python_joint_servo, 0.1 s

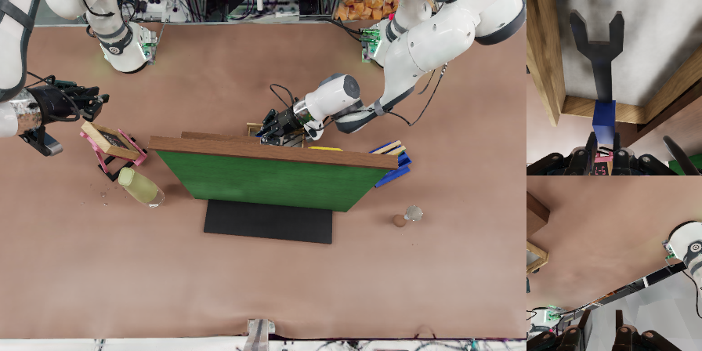R joints -119 -28 106 -90 40 53 29, 426 -383 395, -64 35 -68, -57 -81 13, 26. L joints 6 47 -48 -132 26 197 -148, 392 3 88, 8 -73 -68, 99 13 -3, 17. Camera 870 30 1042, -34 -1 -94, 0 100 -2
right.servo_j([-2.077, -0.493, 1.855, -1.568, 0.697, 0.922, 0.500])
right.gripper.move(0.026)
left.servo_j([0.107, 0.821, -0.839, -2.309, 0.450, 3.433, -2.577])
left.gripper.move(0.017)

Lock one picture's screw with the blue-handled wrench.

left.servo_j([0.107, 0.822, -0.839, -2.313, 0.441, 3.442, -2.567])
left.gripper.move(0.000)
